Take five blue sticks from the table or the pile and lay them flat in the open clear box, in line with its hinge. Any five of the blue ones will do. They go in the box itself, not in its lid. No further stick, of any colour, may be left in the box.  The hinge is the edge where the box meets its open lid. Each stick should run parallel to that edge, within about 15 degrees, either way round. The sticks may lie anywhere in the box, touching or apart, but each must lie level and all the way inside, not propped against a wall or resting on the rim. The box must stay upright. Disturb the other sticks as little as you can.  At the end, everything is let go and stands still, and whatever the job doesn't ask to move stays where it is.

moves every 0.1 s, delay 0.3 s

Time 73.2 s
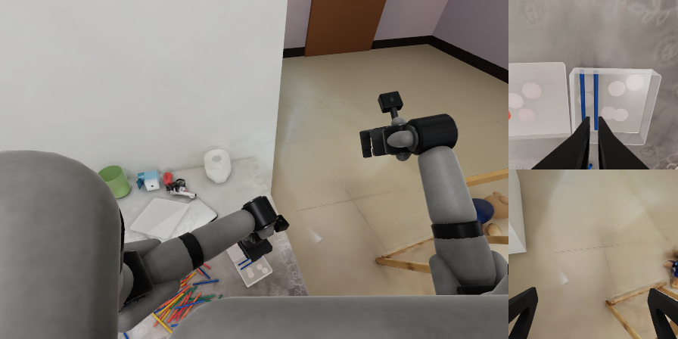C545 R588608386515566573597477501089e584597275 L501674336502600502553501415009e452589283

L460505485499512501500
L460505486500511501500
L460504486500511501500
L462505485499511502500
L473503490499508502500
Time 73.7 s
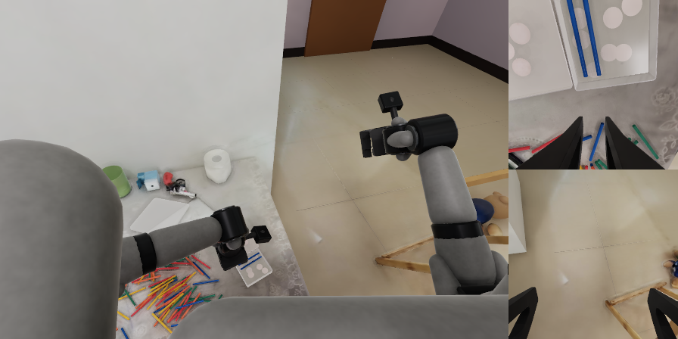C545 R588608386515566573597477501089e584597275 L485673328502600501536500407018e437579280

L479504493500506501500
L483505493500506500500
L481507491499506501500
L481506492499505501500
L485505495500504501500
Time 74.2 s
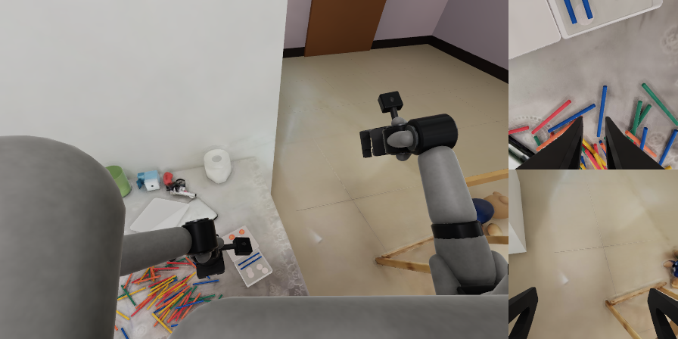C545 R588608386515566573597477501089e584597275 L473674323502600501522501403018e428571277

L486507496500503502500
L490509496
L491510496
L493511496
L493511496499502501500
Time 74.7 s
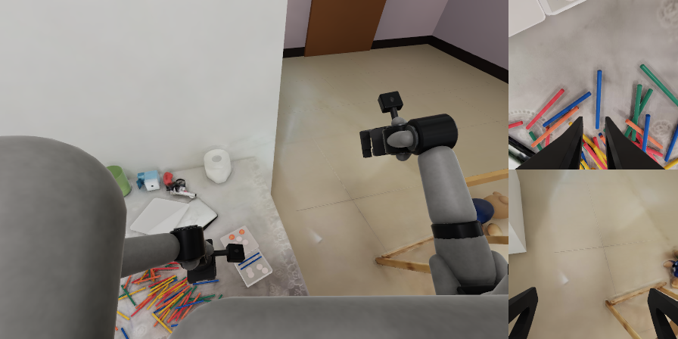C545 R588608386515566573597477501089e584597275 L469676322501600502518502402018e426569275

L494508497
L497505499
L498504499
L497504499
L497503499
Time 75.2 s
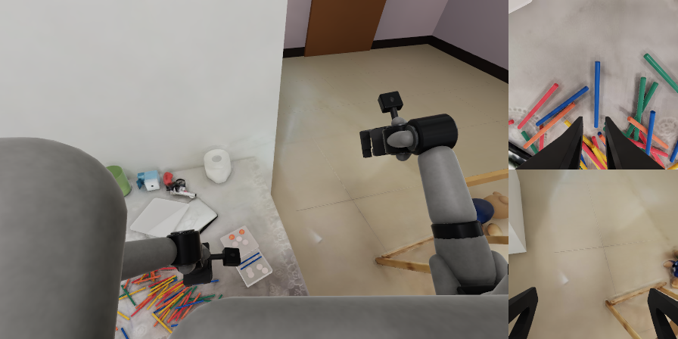C545 R588608386515566573597477501089e584597275 L467678321501600501517501401018e426569275

L497503498
L498502499
L498502499
L499502499
L499502499
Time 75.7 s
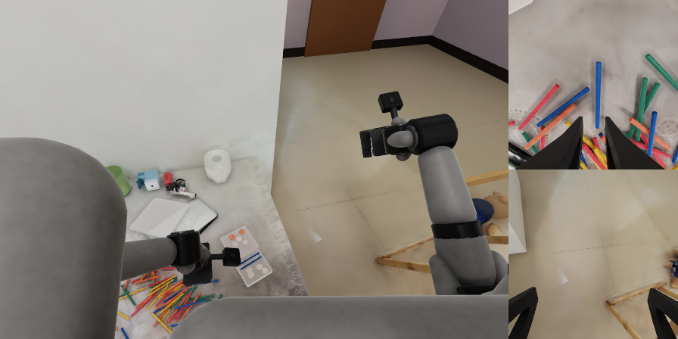C545 R588608386515566573597477501089e584597275 L466679321501600501516501401018e426569275

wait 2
L500506498
L500511497
L502515497
L503516500
L503514501
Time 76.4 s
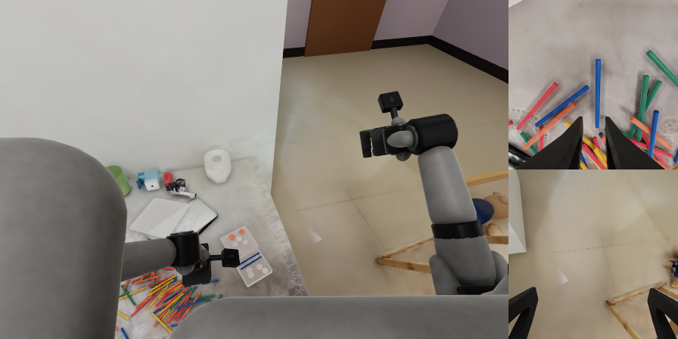C545 R588608386515566573597477501089e584597275 L465680320500600501516501401018e426570275

L502510503
L502506504
L502507503
L500500500500500500500
L500500500
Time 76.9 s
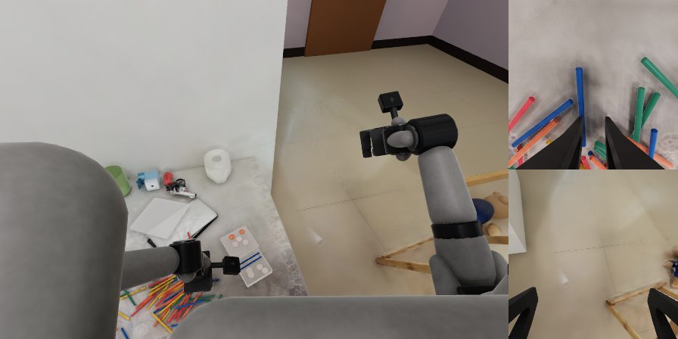C545 R588608386515566573597477501089e584597275 L466686318500600499515499401018e428573274

L499497502
L498497501
L500497501
hold
hold
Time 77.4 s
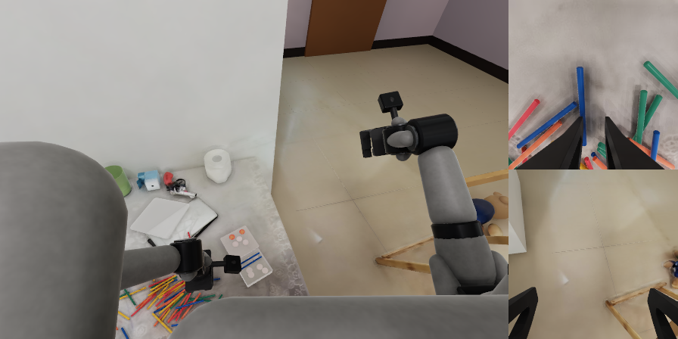C545 R588608386515566573597477501089e584597275 L467685319501600500514500401018e428573275

hold
L496500505501499500500
L494501510502499500500
L495504508
L496506506
L499506504
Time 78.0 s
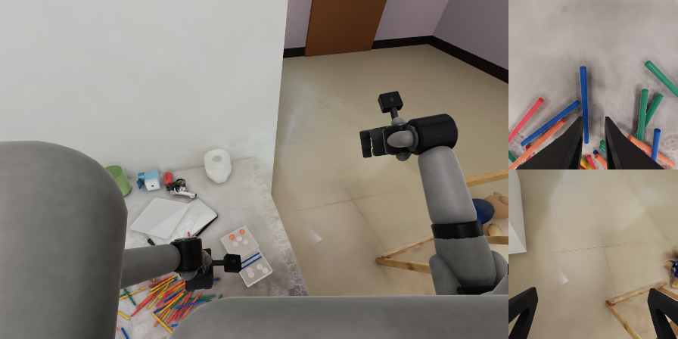C545 R588608386515566573597477501089e584597275 L467685320500600500514500401018e428573275

L501505504
L503504504501500499495
L503503504502499499495
L502502504502499499493
L502502502501500499494
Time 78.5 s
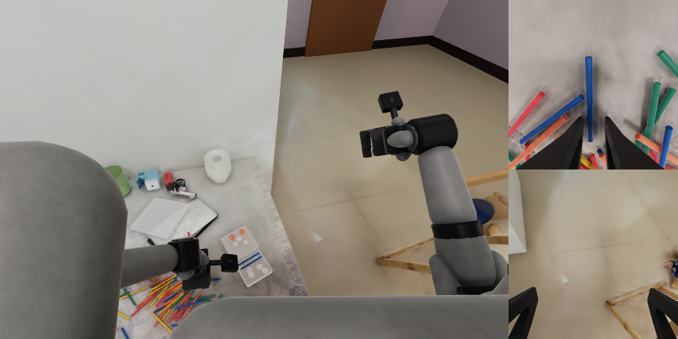C545 R588608386515566573597477501089e584597275 L465686320500600500515500401017e428573275

L501501504501500500495
L501499504
L501499504
L501500504
L502500504
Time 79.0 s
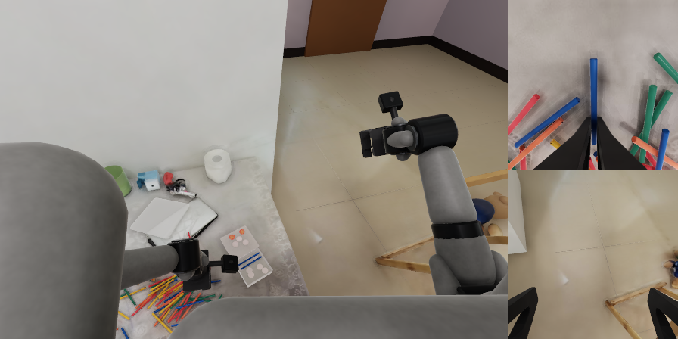C545 R588608386515566573597477501089e584597275 L465687320500600499516499401005e428573275

L502491504
L502483503
L502472505502499499500
L501468503
L511472506501495499500
L521478509501491498500
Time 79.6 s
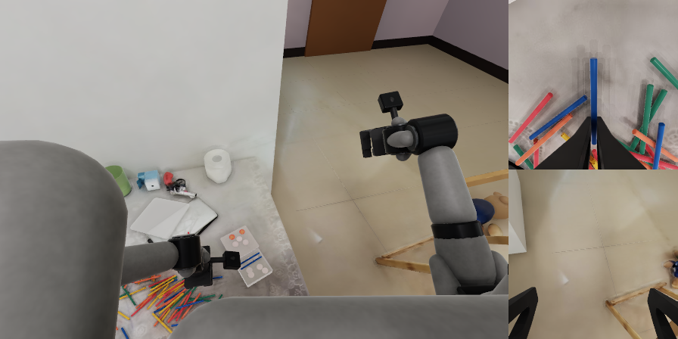C545 R588608386515566573597477501089e584597275 L466682321501600501515501401005e427572275

L532488509502489496500
L539494513503489495500
L542500510502489495500
L542501510502489495500
L542501511502489494500
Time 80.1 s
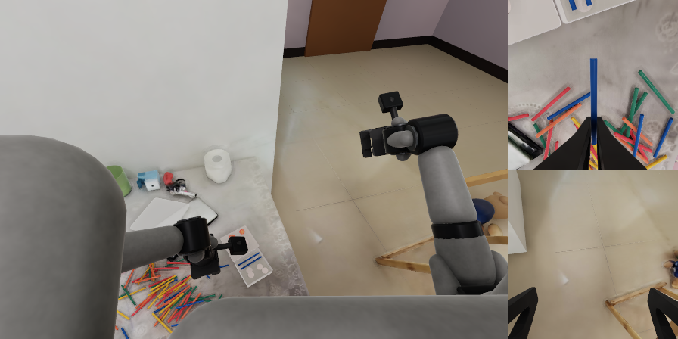C545 R588608386515566573597477501089e584597275 L473671323503600502527501404005e426569276

L538501509501490495500
L525502505501493497500
L519505505501494498500
L515507506501493498500
L517507506500494498500
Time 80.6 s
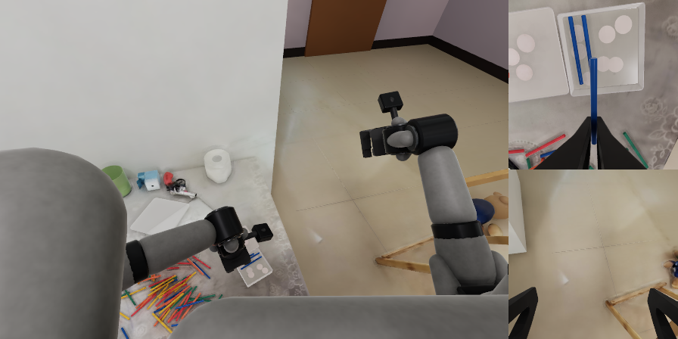C545 R588608386515566573597477501089e584597275 L492670328510599506543501410005e435581277

L516506503500495498500
L510505503500496499500
L505506502
L502508502
L501509503
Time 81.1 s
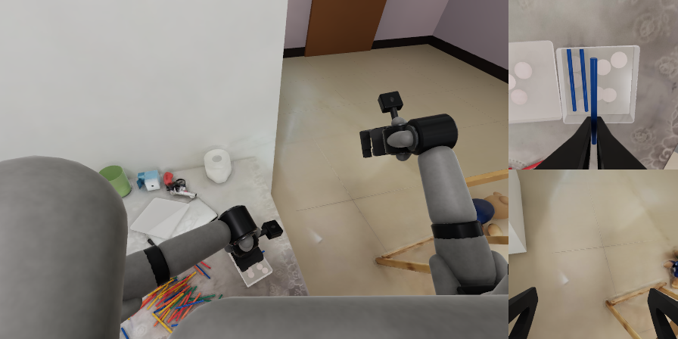C545 R588608386515566573597477501089e584597275 L499672330512599508550501413005e442588276

L502509503501498499500
L503509504
L502507504
L501504504
L501501505
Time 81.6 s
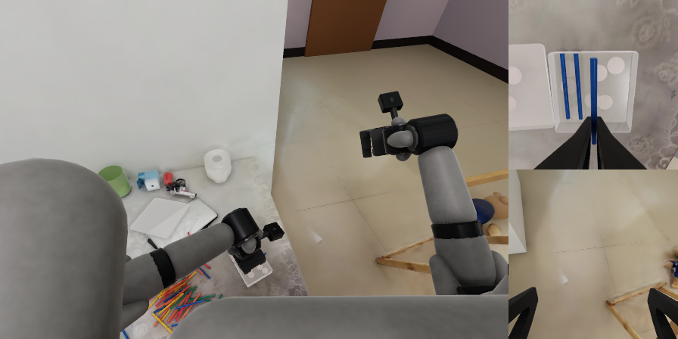C545 R588608386515566573597477501089e584597275 L500676329513599506552499414005e444589276

L501501505
L500501505
L501501503
L500502502
L500502501
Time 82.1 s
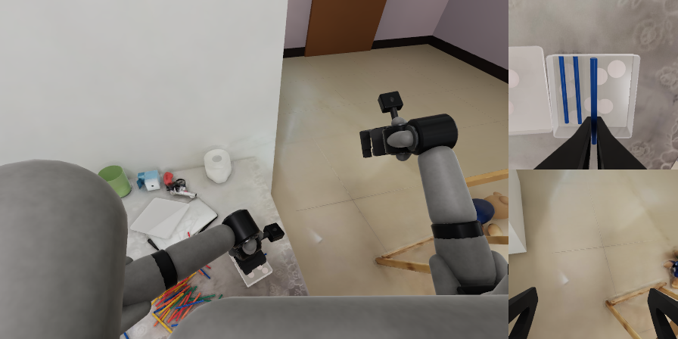C545 R588608386515566573597477501089e584597275 L500676330513599507552499415005e444590276

hold
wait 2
L498508500
L496515500500500501500
L496516498
L499513497
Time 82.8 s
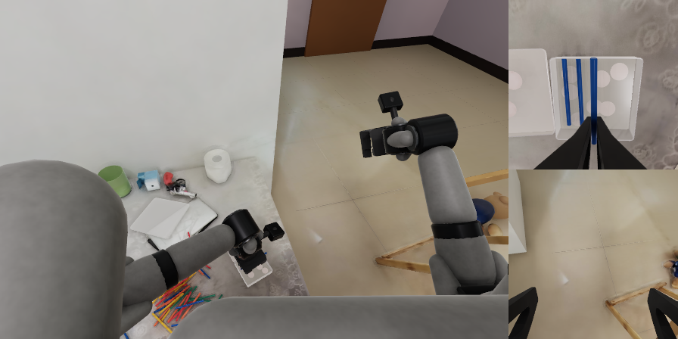C545 R588608386515566573597477501089e584597275 L500677330513599508552500415005e445590276

L500509498
L496508496499500501500
L496508497497500504500
L497508498496500506500
L501505500496500506500
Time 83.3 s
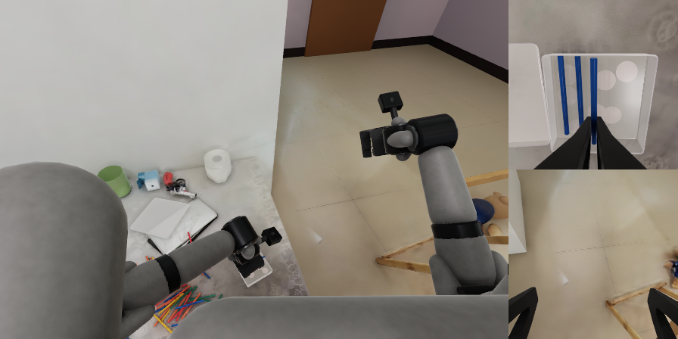C545 R588608386515566573597477501089e584597275 L499682330512599508552500415005e446591276

L504503499496500506500
L502504497496500505500
L501503497496501504500
L500502496497501502508
L500502496498501501508
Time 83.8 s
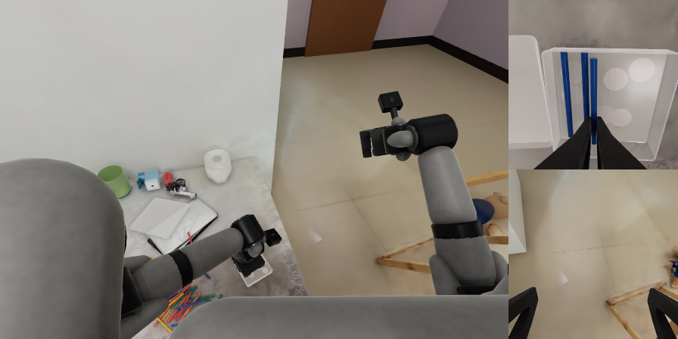C545 R588608386515566573597477501089e584597275 L497685331502600504554502416005e451592279

L499502496499500500506
L499502495
L499502496
L500501497
L500493497
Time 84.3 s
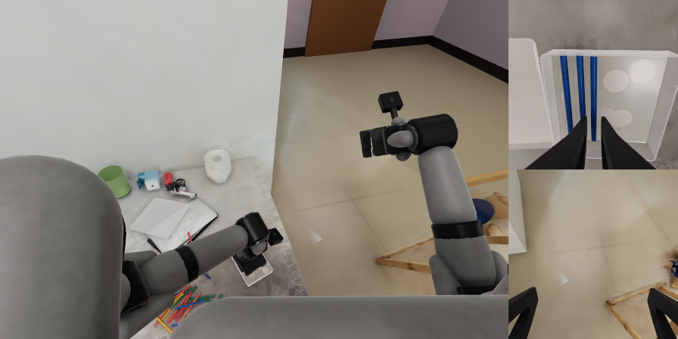C545 R588608386515566573597477501089e584597275 L497685331500600503553502415012e452591281

L500484497
L498474496499501500500
L493468495500502500500
L484474490500505500507
L475484482500507501507
L469495475499507501500
L469501474499507500500
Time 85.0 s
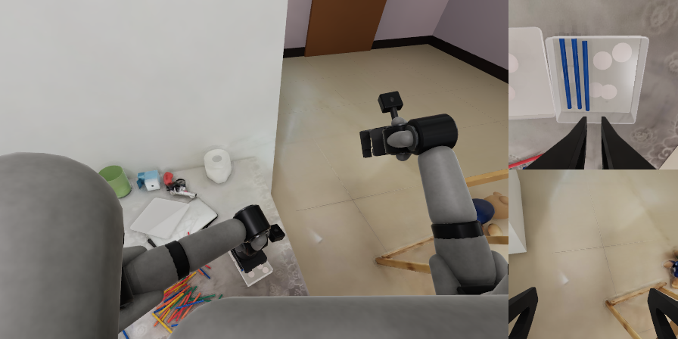C545 R588608386515566573597477501089e584597275 L497674329501600502551501414013e447588280

L470503475500508500500
L471503474500509500500e473476491
L471502476500509500500e476475492
L470500480501508501500
L470500481502508501500
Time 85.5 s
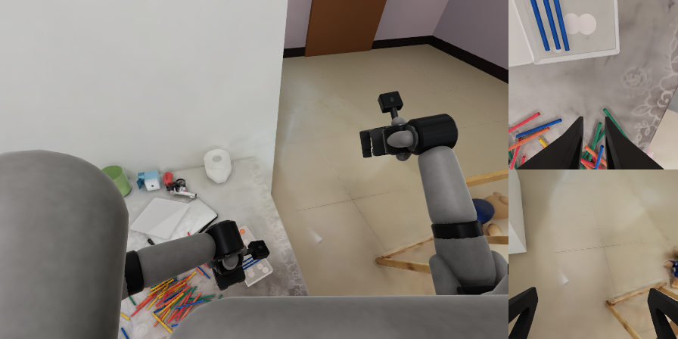C545 R588608386515566573597477501089e584597275 L484673316500600500539500408018e432579274

L472502478501508500500
L470502479501508500500
L472501482502508500500
L481500489502505500500
L487504493501504500500
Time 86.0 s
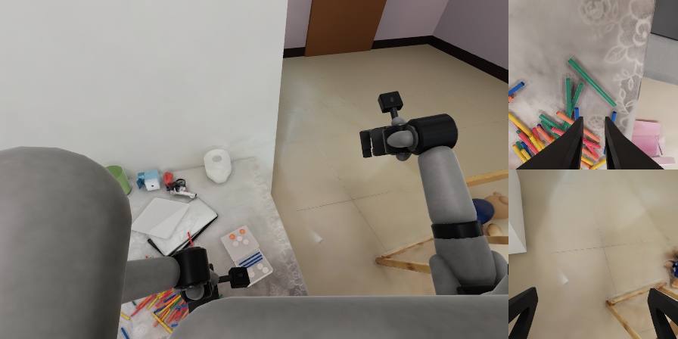C545 R588608386515566573597477501089e584597275 L471674302500600499525499403018e423568269

L490507494502504500500
L489509491501503500500
L486509492501502501500
L491506495
L495507498
